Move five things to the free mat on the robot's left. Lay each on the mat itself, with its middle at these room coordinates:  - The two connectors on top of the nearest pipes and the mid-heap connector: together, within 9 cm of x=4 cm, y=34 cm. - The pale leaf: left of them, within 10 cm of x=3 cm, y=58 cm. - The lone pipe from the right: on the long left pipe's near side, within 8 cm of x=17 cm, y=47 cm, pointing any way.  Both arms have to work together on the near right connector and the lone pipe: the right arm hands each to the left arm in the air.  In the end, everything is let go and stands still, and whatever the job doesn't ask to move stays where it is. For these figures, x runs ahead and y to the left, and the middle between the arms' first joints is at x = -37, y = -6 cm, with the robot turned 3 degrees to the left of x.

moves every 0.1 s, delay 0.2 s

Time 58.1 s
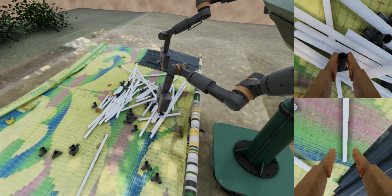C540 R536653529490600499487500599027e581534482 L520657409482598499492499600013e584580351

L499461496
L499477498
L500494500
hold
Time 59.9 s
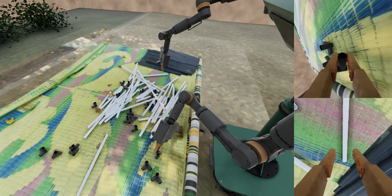C540 R536653529490600499487500599027e581534482 L514658342457577452551564558013e582603310

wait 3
L500501500
L501502500
L501503500
L500503500501500501500
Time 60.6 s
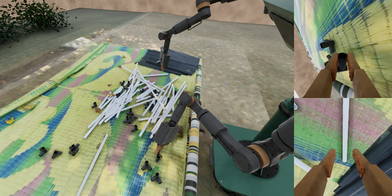C540 R536653529490600499487500599027e581534482 L514658340457576451552565555013e582604307

L500503500
L501503500
L500503500
L500503500
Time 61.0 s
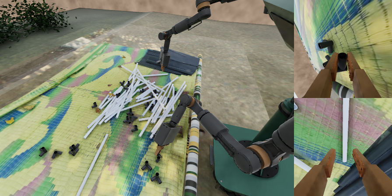C540 R536653529490600499487500599027e581534482 L514660340456576452552565556013e583604307

L500503500
L500502500
L500502500
L500500500
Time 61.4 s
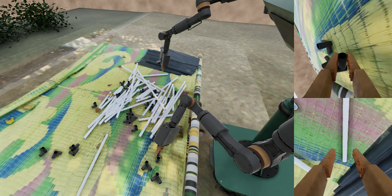C540 R536653529490600499487500599027e581534482 L514660340456576452552565555013e583604307

L500500500
hold
hold
L500500500500500500517
L500500500500500500517
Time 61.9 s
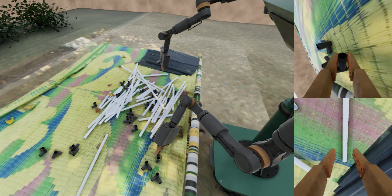C540 R536653529490600499487500599027e581534482 L514661341456576452552565555013e583604307

L500500500500500500511
hold
hold
hold
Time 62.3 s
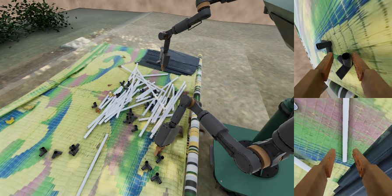C540 R536653529490600499487500599027e581534482 L514661341456576452552565555030e583604307

L503496503
L505491506
L503471504
L501453502
L500471501
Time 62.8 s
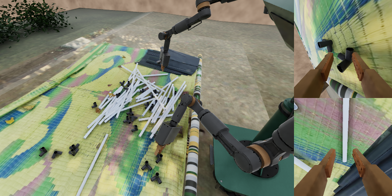C540 R536653529490600499487500599027e581534482 L516657341456576451552565555030e583604308

L499493501
hold
hold
R498511502e502510507
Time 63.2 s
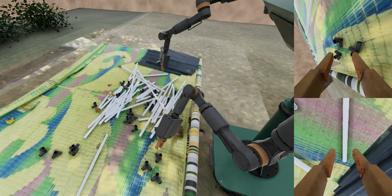C540 R536653529490600499487500599027e581534482 L516647342456576452551565556030e582604308

R495532503e508530517
R497537502500501500500e510534519
R501520501e506518510
R501505501
hold
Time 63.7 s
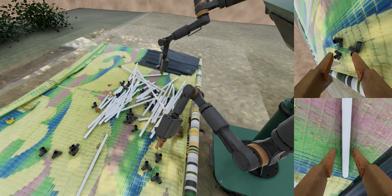C540 R535663529491600499487500599027e583543487 L516647342456576452551565556030e582604308

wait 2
R500501500
R500502500
R500503500
R500502500
R500502500
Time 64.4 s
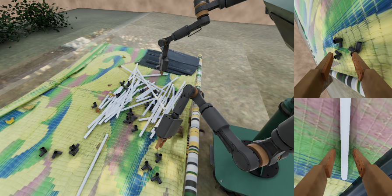C540 R534664529490600499487500599027e584544488 L516647342456576452551565556030e582604308

R500502500
R500502500
R500502500
R500502500
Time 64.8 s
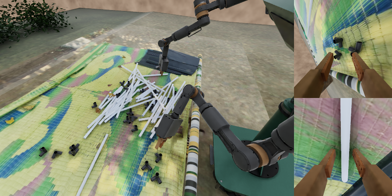C540 R534665529490600499487500599027e584545488 L516647342456576452551565556030e582604308

R500502500
hold
hold
hold
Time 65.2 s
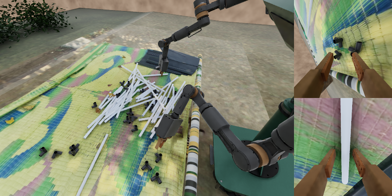C540 R534665529490600499487500599027e584545488 L516647342456576452551565556030e582604308

hold
R500500500499500500481
R500500500499500500481
R500500501500500500489
hold
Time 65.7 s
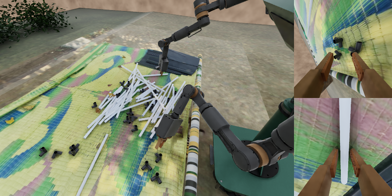C540 R534666530490600499487500599015e584546489 L516647342456576452551565556030e582604308

hold
hold
R516483502
R534466504
R538459503
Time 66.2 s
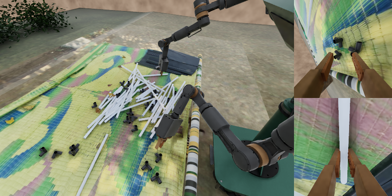C540 R534665530490600499487500599011e584546489 L516647342456576452551565556030e582604308

R538459503
R520456501
R504453500
R498472500
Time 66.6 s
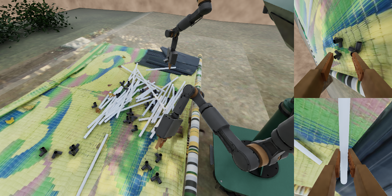C540 R552648532491600498487501599011e580526480 L516647342456576452551565556030e582604308

R498493501
hold
hold
hold
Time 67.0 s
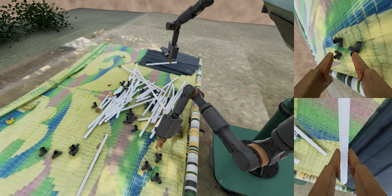C540 R551639532490600499487500599011e579518478 L516647342456576452551565556030e582604308

hold
L498500508502503499500e498499500
L493498530509512496500e493498499
L489491557518523493500e488497497
L490477581524532493500e483495497
L499460597527539495500e479493497
L512442601529543498500e478492496
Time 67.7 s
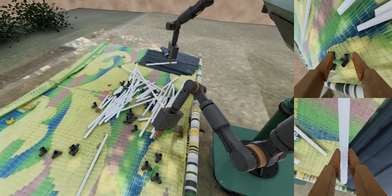C540 R551639532490600498487500599011e579518478 L513645360454586479570550551030e579603307

L524429593529542502500e479492495
L532426576526537505500e481492496
L532436553521529505500e485494497
L522458529513517503500e491496498
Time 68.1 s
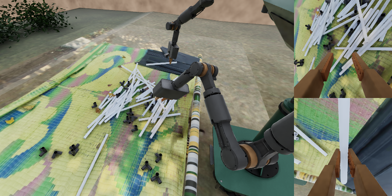C540 R551639532490600498487500599011e579518478 L520620401463582544593534515030e571600306

L508484509504506502500e496498500
L501497502
hold
hold
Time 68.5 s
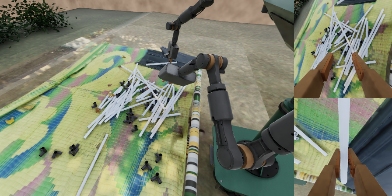C540 R551639532490600498487500599011e579518478 L528605412471571564593537501030e567598305

hold
R493499489499495501500e500499496
R474496460497482502500e500496484
R453490423494466503500e501493471
